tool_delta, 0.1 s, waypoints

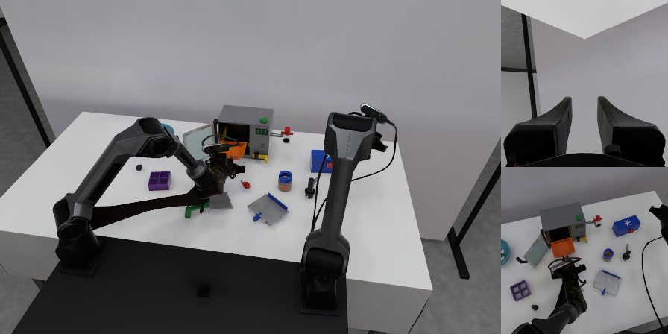R 395 692 961, 60 45 66, -68 -14 72, 24. L -79 800 970, 17 34 93, -98 5 17, 10. Camera 888, 0 65 76, 100 0 0

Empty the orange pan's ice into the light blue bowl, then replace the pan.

R500501500500500500500 L523505512498501505490
